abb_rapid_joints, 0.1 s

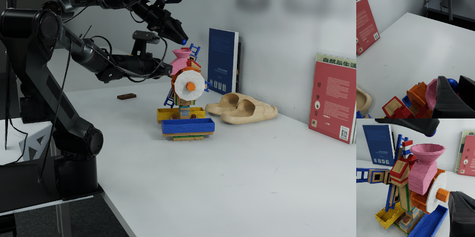R joints 37 58 -22 41 -29 -34, 293 -163 239, 94 29 -17, 30 -95 0, 0. L joints -41 105 -106 -29 39 33, 363 -107 313, 41 -77 -50, -88 -47 0, 19. Camera -200 -1169 451, 44 84 -30, 89 -46 1
T_ROB_R: MoveAbsJ [37.2,58.1,-22.4,41.2,-29.4,-33.7], vmax, fine, tool0;
T_ROB_R: g_MoveTo 0.0;
T_ROB_L: MoveAbsJ [-40.8,104.7,-105.6,-28.7,39.4,32.6], vmax, fine, tool0;
T_ROB_L: g_MoveTo 18.9;

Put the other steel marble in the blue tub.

T_ROB_L: MoveAbsJ [-40.7,104.4,-105.3,-28.9,39.1,32.8], vmax, fine, tool0;
T_ROB_L: g_MoveTo 0.0;
